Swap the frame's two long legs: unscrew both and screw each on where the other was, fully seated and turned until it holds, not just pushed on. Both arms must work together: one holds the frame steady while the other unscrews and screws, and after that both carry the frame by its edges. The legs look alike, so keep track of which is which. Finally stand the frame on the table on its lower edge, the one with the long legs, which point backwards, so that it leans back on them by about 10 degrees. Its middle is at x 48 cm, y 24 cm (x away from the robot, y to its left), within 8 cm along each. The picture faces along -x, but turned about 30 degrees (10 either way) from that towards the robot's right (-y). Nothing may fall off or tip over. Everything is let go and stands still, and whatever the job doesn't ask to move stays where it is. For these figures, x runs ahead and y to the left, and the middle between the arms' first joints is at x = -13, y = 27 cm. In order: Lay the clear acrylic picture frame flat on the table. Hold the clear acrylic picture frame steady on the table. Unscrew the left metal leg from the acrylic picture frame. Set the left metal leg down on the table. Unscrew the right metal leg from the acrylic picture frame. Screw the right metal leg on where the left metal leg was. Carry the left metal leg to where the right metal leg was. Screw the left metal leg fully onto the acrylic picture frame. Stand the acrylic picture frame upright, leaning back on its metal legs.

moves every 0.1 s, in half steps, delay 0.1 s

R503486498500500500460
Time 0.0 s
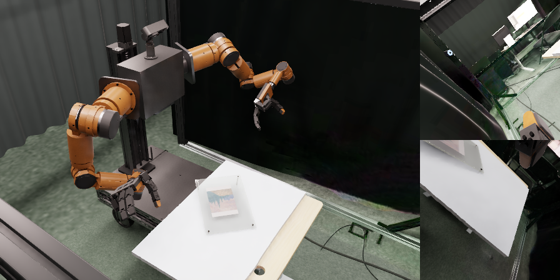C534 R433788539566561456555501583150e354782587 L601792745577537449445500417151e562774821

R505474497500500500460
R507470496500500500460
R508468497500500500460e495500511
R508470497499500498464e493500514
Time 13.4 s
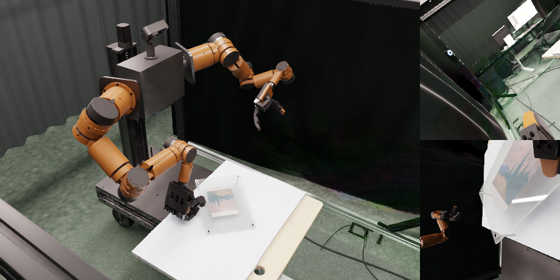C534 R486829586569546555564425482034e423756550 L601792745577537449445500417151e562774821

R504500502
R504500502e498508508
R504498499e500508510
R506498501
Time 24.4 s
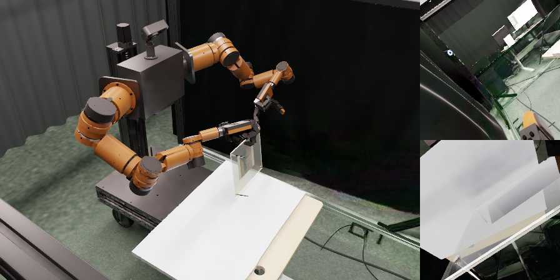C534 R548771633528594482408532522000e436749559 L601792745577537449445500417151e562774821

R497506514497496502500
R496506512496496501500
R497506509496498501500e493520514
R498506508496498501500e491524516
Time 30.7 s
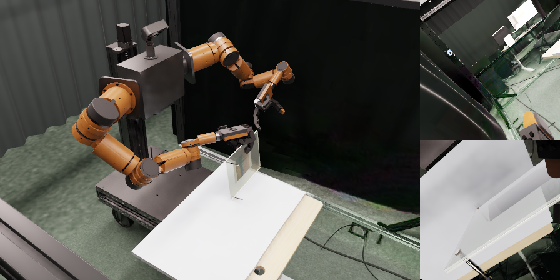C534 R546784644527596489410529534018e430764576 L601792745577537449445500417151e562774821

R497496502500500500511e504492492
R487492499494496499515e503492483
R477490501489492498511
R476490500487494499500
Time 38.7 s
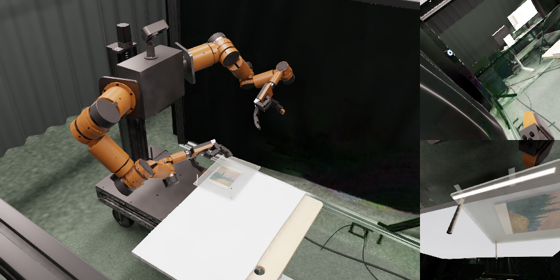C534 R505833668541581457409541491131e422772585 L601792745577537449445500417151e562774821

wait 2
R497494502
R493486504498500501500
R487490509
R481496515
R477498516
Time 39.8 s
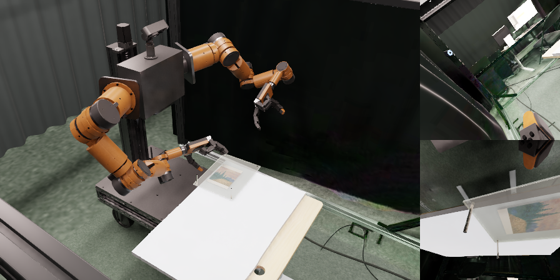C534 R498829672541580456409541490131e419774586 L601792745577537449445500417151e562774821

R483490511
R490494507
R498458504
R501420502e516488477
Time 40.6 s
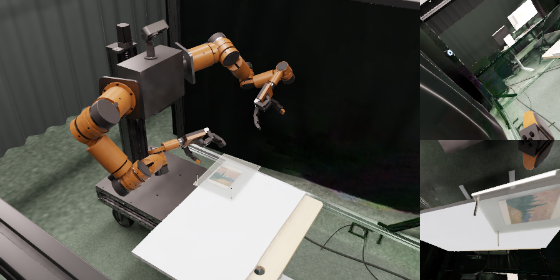C534 R495818675541580457409541490131e419773584 L601792745577537449445500417151e562774821

hold
R502488499 L499506496502496503500
R502476499 L499514491506494506500
R502474499 L498514489506494506500e507486522
R501474497 L499514488506494506500e509482530
R501472497503502501500 L497518492507494507500
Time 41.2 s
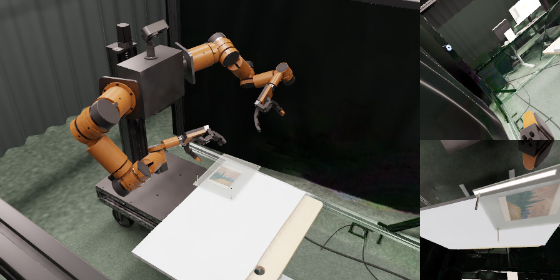C534 R495813674541580456409541490131e419773583 L601795743578542454449501414151e562773823

R502472499 L498514489506494506500
R500482500 L497510492504496502500e506490513
R504484495507500503460e510492486 L496512491506494506500e506490513
R507480488512502507460e511490478 L494522487511490509500
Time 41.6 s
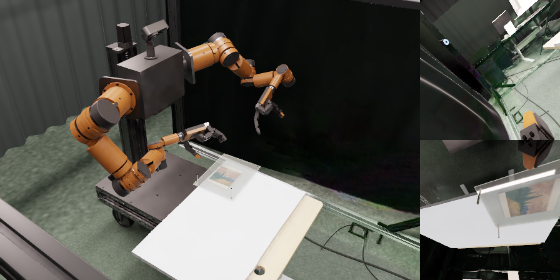C534 R496808674540582458409540492111e420773581 L601798741578548460453503412151e563772824

R509478484513502505491 L495520482508490509500
R507478486516502506491 L493518483508490509500
R505486489508502504500 L495510489505494504500
R508492487507502503470 L495510489505494504500
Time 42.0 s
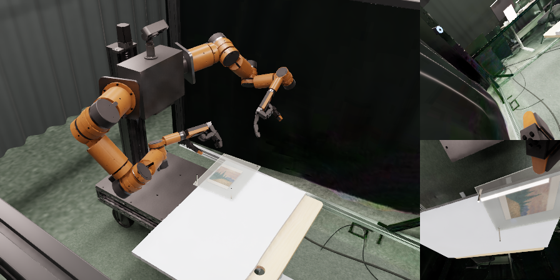C534 R497804671535587466407536497081e421771576 L600802738578555469459506409151e564772822

R511492481511502505470 L491516487507490507500
R514490474511504505500 L492514484507492507500
R515490475512504504500 L492514484507492507500
R513490477512502504500 L492514484506490506500
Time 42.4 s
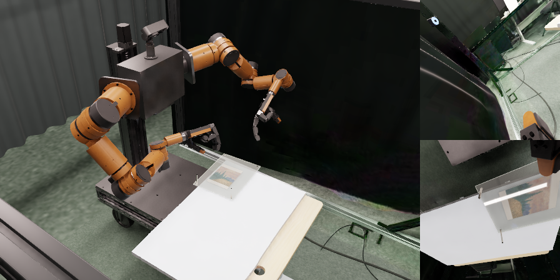C534 R499802667531591473406533502051e420770572 L598805735576561478465509407151e564773819

R513494477509502503483 L491512487506492506500
R512498475508502504483 L489508488506494506500
R514498474508502504500 L491508487506492506500
R515498475507502503500 L491510487504492507500
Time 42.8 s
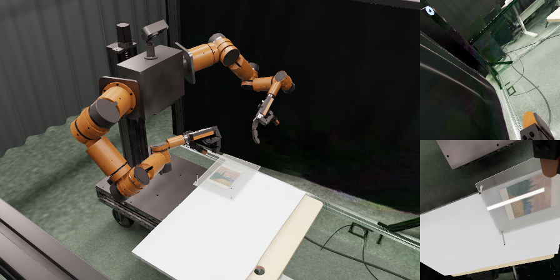C534 R502801662528594480405529506034e420769566 L596808732575565486471513405151e564774816

R514498474507502503500 L488510486503492505500
R514498474509502503500 L488510486505492504500
R509498482506502501500 L493506490505496504500
R511500481504502502500 L493504490505496504500
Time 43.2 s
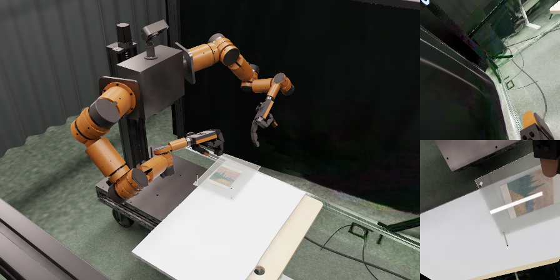C534 R505801657525596485404527509034e419767562 L594810730573568493476516404151e563775813

R511502478507502503500e507484478 L489506488505492504500
R514500474507502503500e506484477 L488506486503492505500
R515502475507500503500 L485506486503494505500
R514502474507502503500 L485508486505492504500
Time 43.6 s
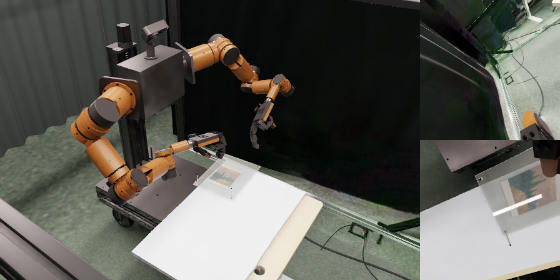C534 R507801652523597490403524511034e419764558 L592811727570571500481518404151e563775810

R514500474506502501500 L488508486506492506500
R511500481504500502500 L490504490503496505500
R511502481504502502500 L489502488502494503500
R513502477507502503500 L484504484505492504500
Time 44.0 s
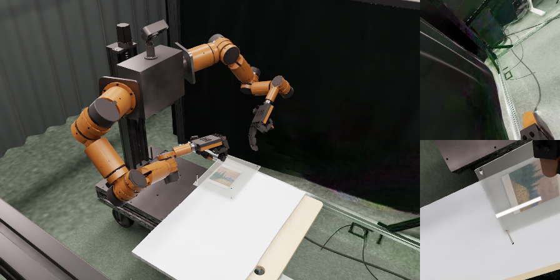C534 R510801647520598495403521513034e419762553 L589813724567574507487522403151e562776806

R514502474507502503500 L482504483503492505500
R514502474506502501500 L483504485503492505500
R514504474504502502500 L484506484505492504500
R514502474505502504500 L483504482503492505500
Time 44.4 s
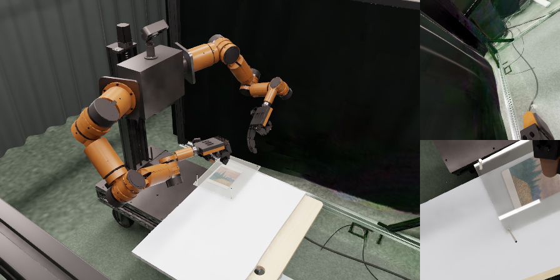C534 R512802642519598499403518515034e418760550 L585814722564576513491524403151e561777803

R509500482 L487502487502494503500
R511502481504500499500 L487502487502494503500
R514504478508502502500 L482502483503492505500
R514504474505502504500 L479502483503492505500
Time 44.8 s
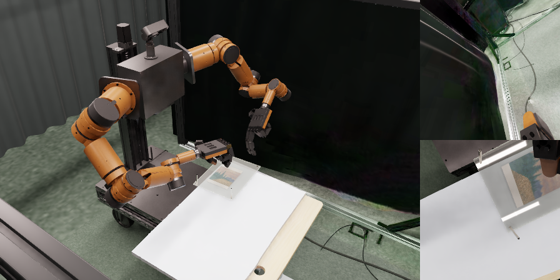C534 R515802638517598504403516517034e418758548 L582815719560577519496527404151e560778800

R512504475505502504500 L478500481503492505500
R514504474506502501500 L479500483503492505500
R515504475506500501500 L480502482503492505500
R511502481504502502500 L483502485502494503500
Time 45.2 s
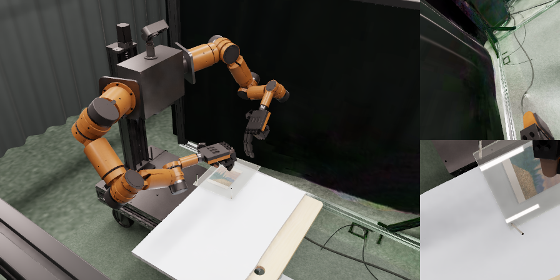C534 R518803633514599509403512519034e418756545 L577815715556579526502530405151e558779796

R509502482504502502500 L483498485501494504500
R511504481507500503500 L480498485502492506500
R513504477507502503500 L479498483501494504500
R513504477506502501500 L479498483501494504500
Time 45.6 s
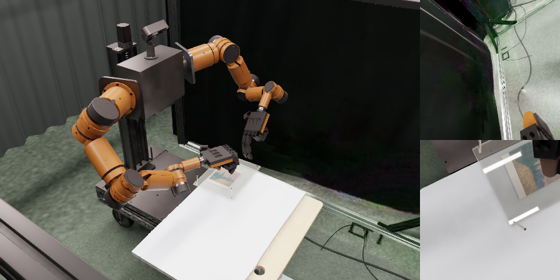C534 R520804629512598514402509520034e418754543 L573815712551581530506531405151e556780793

R511504478506502501500 L477500484502492503500
R511506478505502504500 L478498481502492503500
R510506479505500504500 L478498481502494506500
R509502484 L485498488
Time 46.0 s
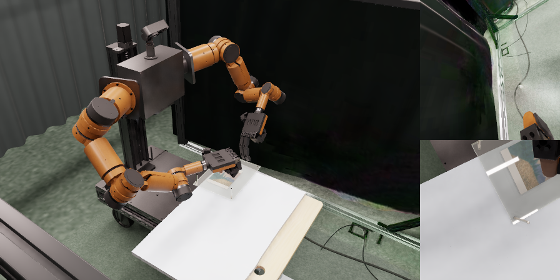C534 R522805624510598519403506521034e419752542 L568815708546582534510533406151e553781789

R509502484504502502500 L483498490499496503500
R509506482507502503500 L478498486501492504500
R510506479506502501500 L477496484501494504500
R511506478507502503500 L477496484499496503500
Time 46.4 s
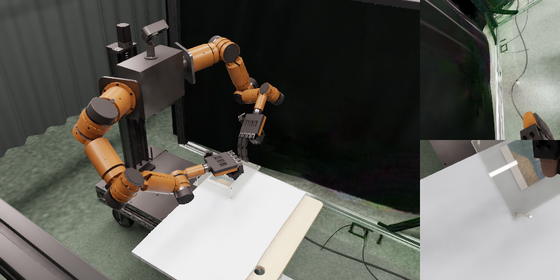C534 R524806621509597523403503523034e419750541 L564814705542583536513534407151e551782787

R513506479507502503500 L477496484501494504500
R511506481504502502500 L478496486501494504500e497500495
R510506479507500503500 L477496484499494506500e498500497
R509504484 L483498490
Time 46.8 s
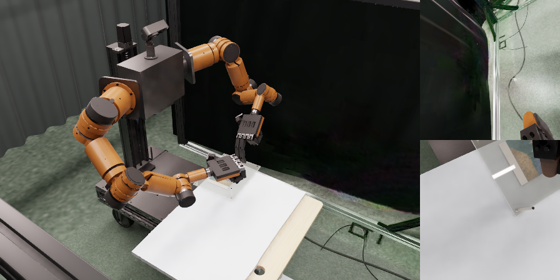C534 R526807616507596528403500524034e420749541 L559813702537585538516534408151e549782785

R507510486e497508502 L483496490499496503500
R507514488e496510505 L479494487501494504500
R508514487 L478494486499496506500
R507516486 L477494484498496504500
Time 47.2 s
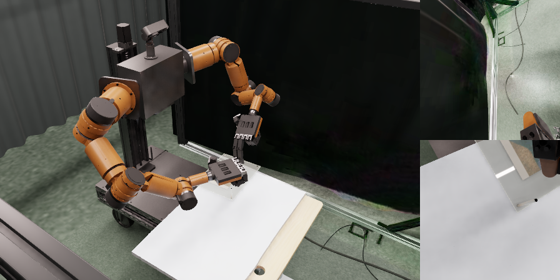C534 R528809613507595529403499524034e421749541 L555812699533586539519535408151e546782783

R507516486 L477496487499494503500
R507516488 L477494487501496504500
R507516488 L477494487499496506500e498500497
R506512491 L483496490e502500503
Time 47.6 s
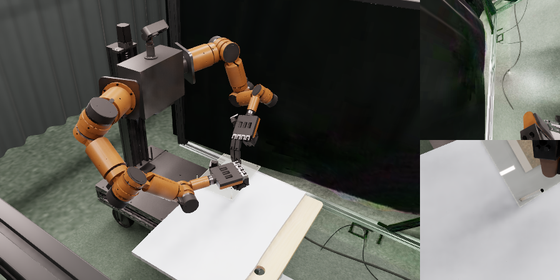C534 R530813610507595529403499524034e422749542 L550811696529587540521535409151e544783781

R502510496 L483496492499498503500
R500512500 L478494489499496506500
R500512500 L477494487498496504500
R500512500e493514507 L478494489498496504500
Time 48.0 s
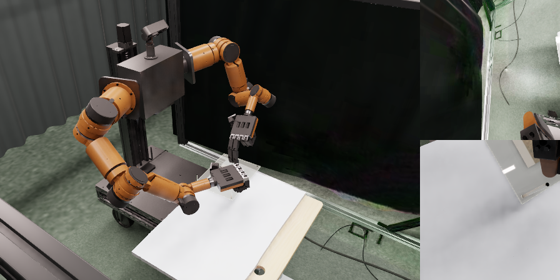C534 R530815609507595529403500524034e423750544 L545810694525588540523535409151e542783780

R498514501e493516507 L476494490499496506500
R500512500 L475492488499496506500e499500498
R500512500 L477492487499496506500e502498499
R500510500 L484496491
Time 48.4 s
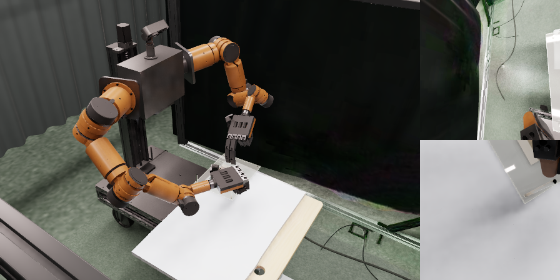C534 R530818609507595529403500524034e422752545 L540809691520590540524535410151e540783779

R500510500 L487506492
R498514501 L485516488498498501500
R498516501 L482518488498498504500
R500516500 L483518490
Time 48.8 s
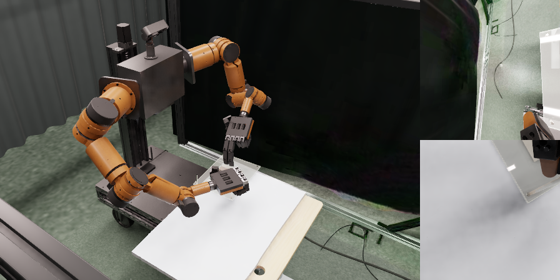C534 R530820609507595529403500524034e422754547 L537810689518590539525534410151e538784779

R500514500 L483518490499498503500e497502507
R501512502 L486516490e500500507
R501508502 L492518496
R498506501 L496518498
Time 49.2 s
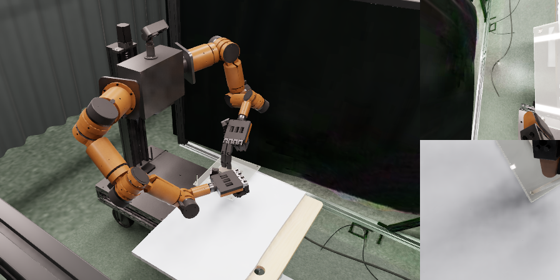C534 R530823609507595529403500524034e423755549 L534814687516591539525534410151e536784780

R498506501 L496516498
R500506500 L496514498
R500504500 L499514498
R500504500 L499514498e509500506
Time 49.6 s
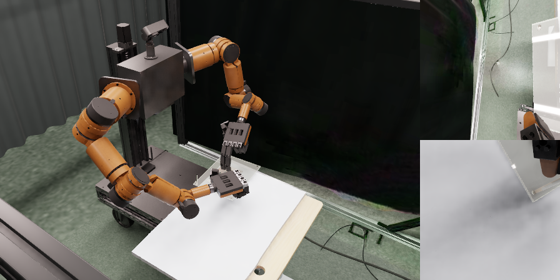C534 R530824609507595529403500524034e423755549 L533818686516591539525534410151e535785781

L496512498e510498508
R500502500 L499510498
R500502500 L499508498
R498504501 L499508498
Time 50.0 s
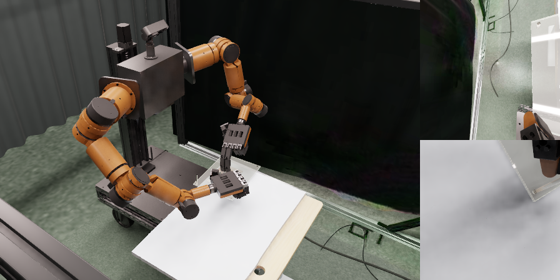C534 R530825609507595529403500524034e423756550 L533820686516591539525534410151e536785782

L499508498
L498506501
R500502500 L498506501
L499506498
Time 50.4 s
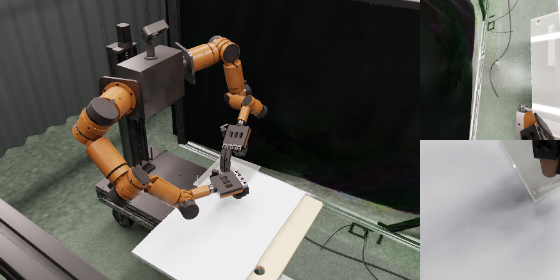C534 R530825610507595529403500524034e423756550 L533822685516591539525534410151e536785783

L499504498e512498504
R500502500 L499504498e515498504
L500506500
L500504500
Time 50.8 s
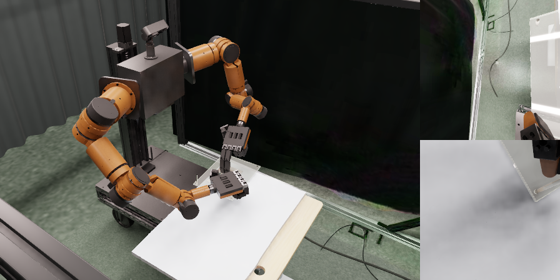C534 R530826610507595529403500524034e423756550 L533823685516591539525534410151e537785783

R500502500 L500504500
L500506500
R500502500 L497506499
L497504499
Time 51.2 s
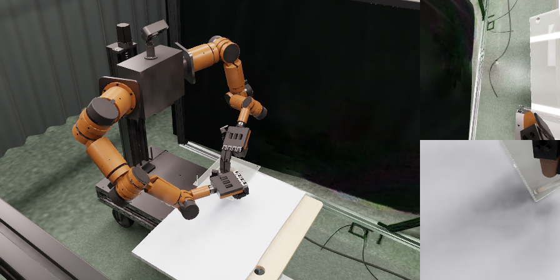C534 R530826610507595529403500524034e423756550 L533824685516591539525534410151e537785784

R500502500 L500504500e511498502
L500504500e512498504
hold
hold
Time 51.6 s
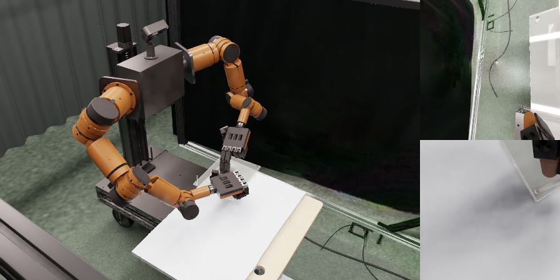C534 R530826610507595529403500524034e423756550 L533825685516591539525534410151e538784784

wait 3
L500502500
L500504500
L500506500
L500504500
L497504499
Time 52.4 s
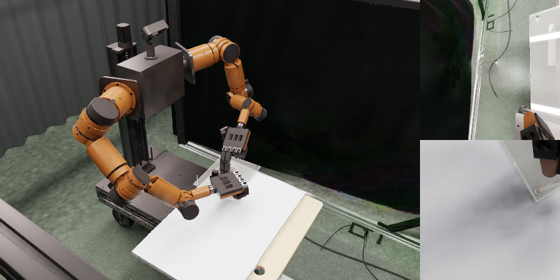C534 R530826610507595529403500524034e423756551 L533825685516591539525534410151e538784784

L497506499
L500506500
Le512498504
hold
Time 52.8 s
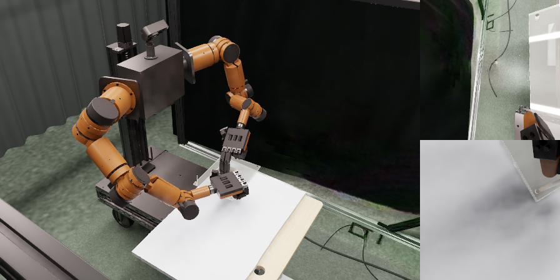C534 R530826610507595529403500524034e423756551 L532826685516591539525534410151e538784785

L500500500
L500498500
L500496500
hold
